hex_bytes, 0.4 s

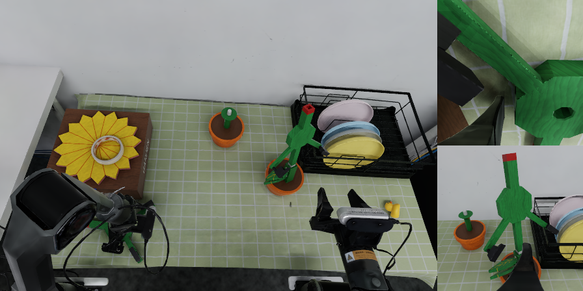R 300 566 195, 1 27 96, 100 1 -1, 58. L -229 874 179, -29 96 3, -11 0 -99, 98. Camera 893, 7 88 47, 100 -8 0

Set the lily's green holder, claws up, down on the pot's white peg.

8008008008008008006B17FD8057FC80A81C804001
